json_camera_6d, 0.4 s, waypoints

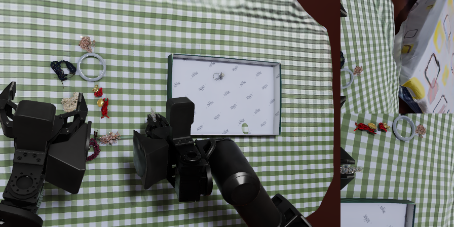R -39 18 796, -34 -47 82, 94 -12 32, 12. L -221 -49 600, -6 -80 60, 94 16 31, 105. Camera 867, 31 -3 -95
{"right": {"position": [-0.039, 0.018, 0.796], "rotation": [0.056, -0.875, -0.481, 0.939, -0.117, 0.323], "gripper": 0.012}, "left": {"position": [-0.221, -0.049, 0.600], "rotation": [0.340, -0.582, -0.738, 0.938, 0.156, 0.309], "gripper": 0.105}}

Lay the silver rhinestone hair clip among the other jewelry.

{"right": {"position": [-0.089, 0.018, 0.790], "rotation": [-0.045, -0.842, -0.537, 0.914, -0.251, 0.318], "gripper": 0.000}, "left": {"position": [-0.221, -0.049, 0.600], "rotation": [0.340, -0.582, -0.738, 0.938, 0.156, 0.309], "gripper": 0.105}}
